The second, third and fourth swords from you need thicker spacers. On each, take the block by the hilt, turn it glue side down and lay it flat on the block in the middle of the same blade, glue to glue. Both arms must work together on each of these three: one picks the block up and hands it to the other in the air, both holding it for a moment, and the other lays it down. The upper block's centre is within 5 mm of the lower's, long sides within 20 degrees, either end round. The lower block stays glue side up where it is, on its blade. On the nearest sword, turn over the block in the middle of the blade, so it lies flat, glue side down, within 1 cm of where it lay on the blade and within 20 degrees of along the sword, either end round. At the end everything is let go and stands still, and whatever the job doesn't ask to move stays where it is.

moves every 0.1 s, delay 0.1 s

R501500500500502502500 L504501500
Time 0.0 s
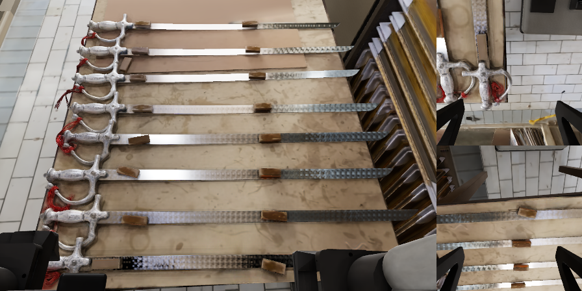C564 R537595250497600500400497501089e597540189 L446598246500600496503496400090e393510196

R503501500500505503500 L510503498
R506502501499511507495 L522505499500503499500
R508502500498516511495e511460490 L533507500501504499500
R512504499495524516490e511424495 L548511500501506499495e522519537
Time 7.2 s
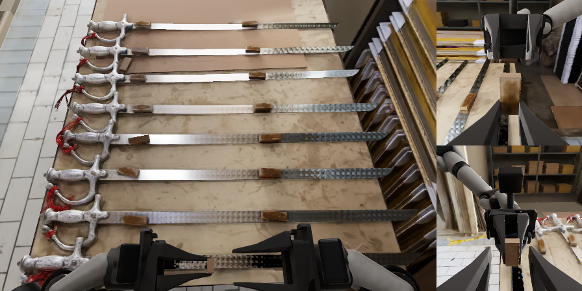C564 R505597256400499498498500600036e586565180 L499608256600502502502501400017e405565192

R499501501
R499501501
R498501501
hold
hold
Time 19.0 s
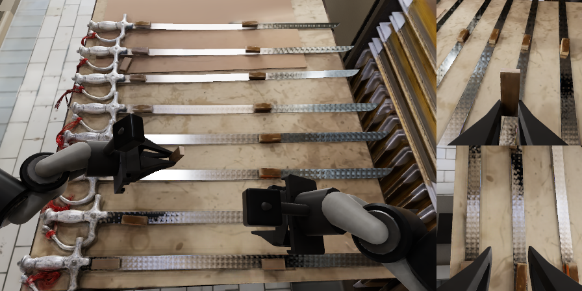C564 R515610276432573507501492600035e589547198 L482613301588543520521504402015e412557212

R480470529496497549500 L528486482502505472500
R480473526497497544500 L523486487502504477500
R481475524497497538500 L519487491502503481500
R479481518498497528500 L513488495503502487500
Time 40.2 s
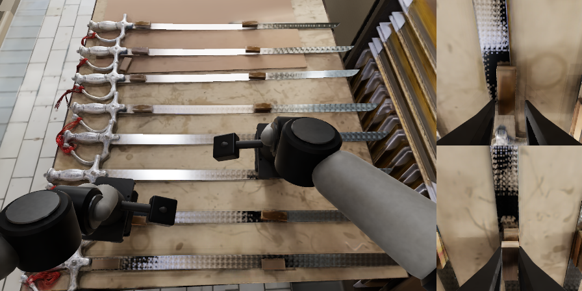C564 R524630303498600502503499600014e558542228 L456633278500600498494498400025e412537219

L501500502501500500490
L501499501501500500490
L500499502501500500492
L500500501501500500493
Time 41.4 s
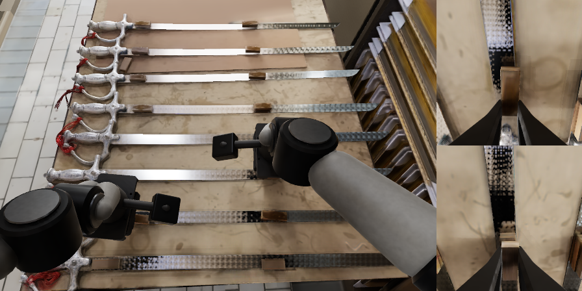C564 R524631304498600502503498600014e557543229 L458630279501600500492501400015e411536219

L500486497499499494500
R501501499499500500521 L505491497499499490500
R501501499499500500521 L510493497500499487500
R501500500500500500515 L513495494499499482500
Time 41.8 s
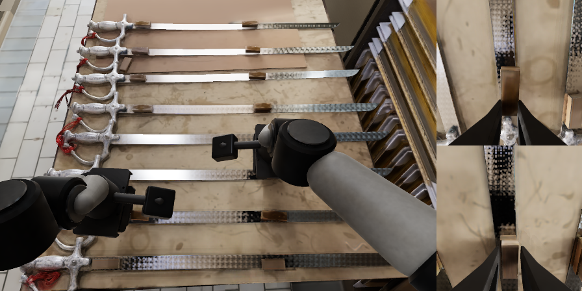C564 R524632304498600502503498600026e557543229 L460624279511599501494501400015e407533216

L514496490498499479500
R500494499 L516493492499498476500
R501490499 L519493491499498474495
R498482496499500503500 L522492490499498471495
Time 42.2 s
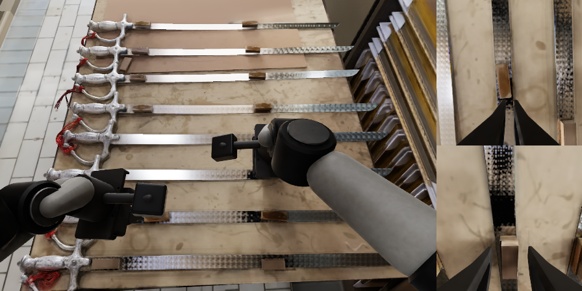C564 R523630305498600503502497600034e557543229 L469620277546589501495504400003e402535211

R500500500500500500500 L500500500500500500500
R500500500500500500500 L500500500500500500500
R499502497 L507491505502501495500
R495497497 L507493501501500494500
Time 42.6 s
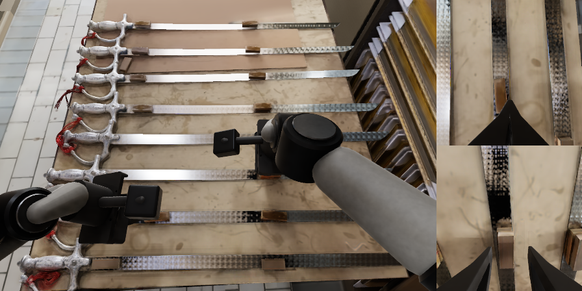C564 R524629305497600503503497600034e558542229 L472619277553585502496505400000e400537208

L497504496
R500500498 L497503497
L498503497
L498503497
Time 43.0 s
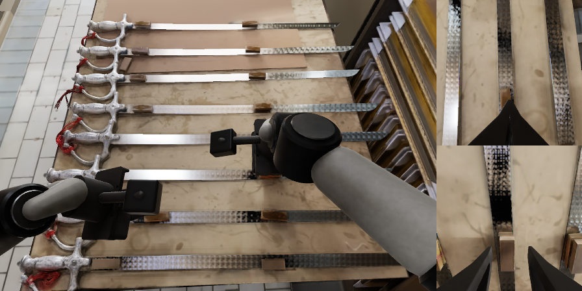C564 R523628305496600503502497600034e558542229 L473618277556583502496505400000e400538208

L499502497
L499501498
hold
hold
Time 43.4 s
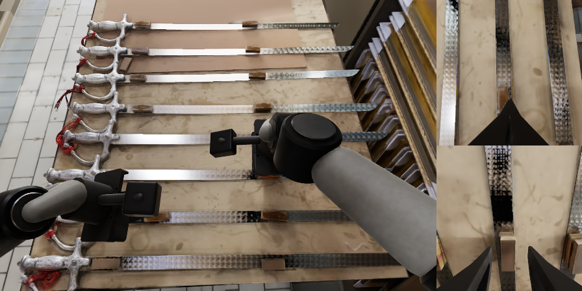C564 R523628305496600503502497600034e559542229 L472618277555583502496505400000e400537208

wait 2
R501497499 L498499498499499505531
R501494500 L497498496498498511531
R501485498500500502500 L495494494498496522522
R502478495500500504500 L493489496498494531505
R505474485500499513500 L500489497499494531500
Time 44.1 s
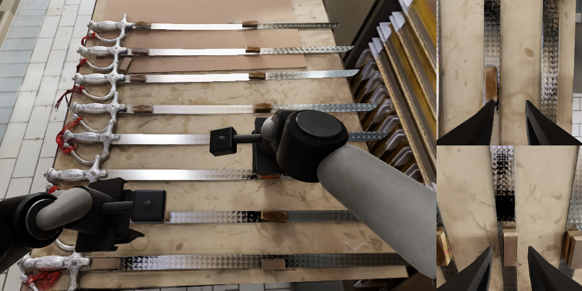C564 R522624304494600502502498600034e562540227 L467620272533594500503499400030e402534211

R509474475500500520500 L503492500500495528500
R517475464500500530500 L505500505500498517500
R520477454499500536500 L505506510500499507500
R522478449499501539500 L501509511
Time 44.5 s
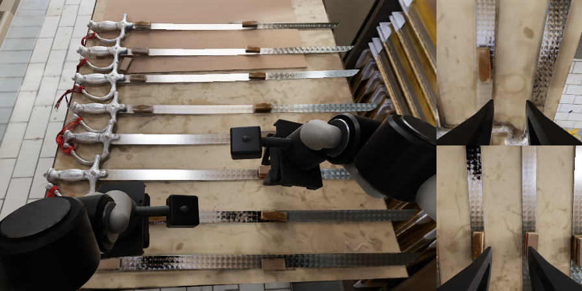C564 R522609290452588500499499600034e581536213 L467620272501600500510499401031e412532221

R521479448499500539500 L501509508
R517483456499500532500 L504506505
R514487465499501525500 L506504503
R508491480500500515500 L505501502
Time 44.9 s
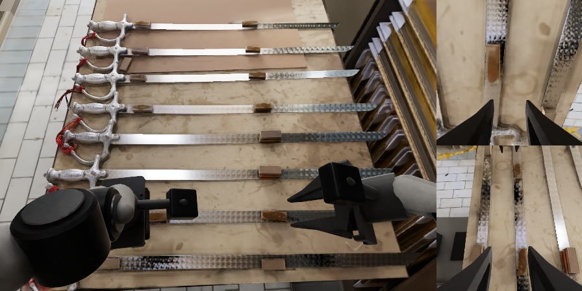C564 R528602274419559499499501600034e594534198 L466623274499600500512500401031e414533222

R504494490500500508500 L505500502
R502497498 L505499502
R502498501 L505499502
R501498502 L504499502
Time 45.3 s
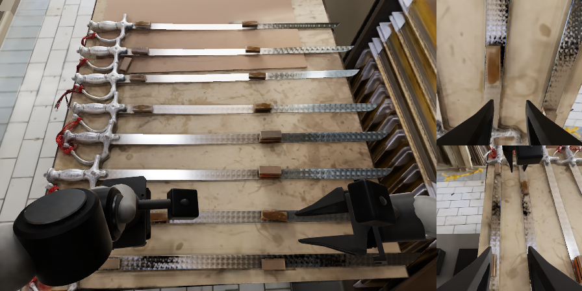C564 R529600269413550498499502600034e596533194 L466623274499600499512499401031e414534222

R501499502 L504499502
R501499502 L503499502
R501499502 L502499502
hold
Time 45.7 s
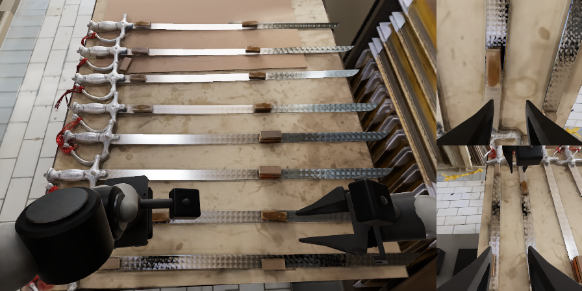C564 R529600270413550499499501600034e596533194 L467623274500600499511499401031e415534222

hold
hold
L500502501
L500504503
L501510505
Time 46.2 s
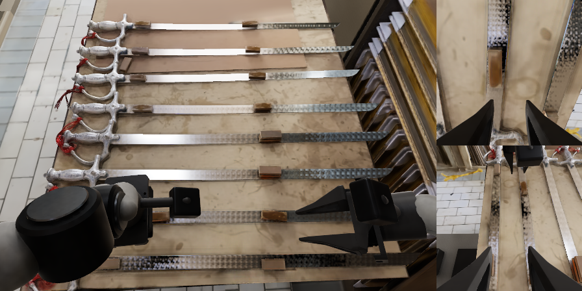C564 R529599270413549499499501600034e596533194 L467623275500600499511499401031e415534222

L502515507
L502519507
L502521507
L502517505
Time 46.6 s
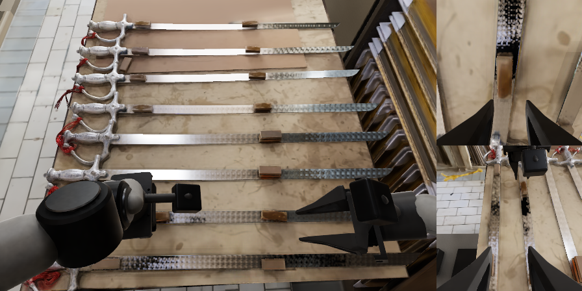C564 R529599270413549499499501600034e596533194 L467629278500600499511499401031e418537223

L502514502
L502507501500501500495
L501503501501500500495
L501501500501500500490
